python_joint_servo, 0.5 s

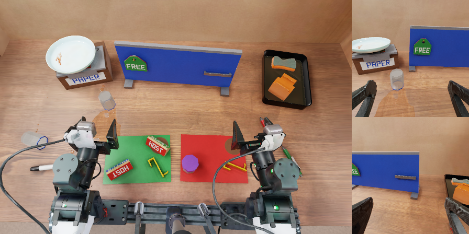R joints 0 2 0 1 -10 2, 237 -226 192, 99 15 -1, 15 -99 -4, 95. L joints -1 1 0 -4 4 -1, 242 235 179, 99 -8 -8, -8 -100 4, 95. Camera -47 1 799, 45 0 -89, 1 -100 1
right.servo_j([-0.002, 0.031, 0.006, 0.014, -0.169, 0.028])
right.gripper.move(0.095)
left.servo_j([-0.019, 0.015, 0.008, -0.067, 0.062, -0.025])
left.gripper.move(0.095)

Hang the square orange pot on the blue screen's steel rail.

right.servo_j([-0.147, 0.717, 0.455, -0.073, -0.121, 0.100])
